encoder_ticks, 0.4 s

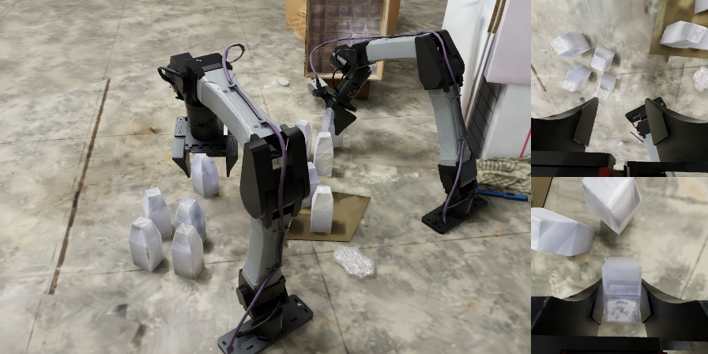R joints -1 115 94 -58 -33 -68, 417 -251 90, 17 54 -82, 94 -33 -2, 48. L joints -4 80 92 -83 11 30, 253 277 243, 31 -21 -93, -58 -81 -1, 78. Camera -499 677 836, 65 -48 -59, -59 -81 0
2038,3362,3123,1390,1673,1273,48,2003,2962,3100,1106,2174,2387,78

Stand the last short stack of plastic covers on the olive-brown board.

2039,3355,3132,1382,1682,1272,5,2003,2962,3100,1106,2174,2387,79
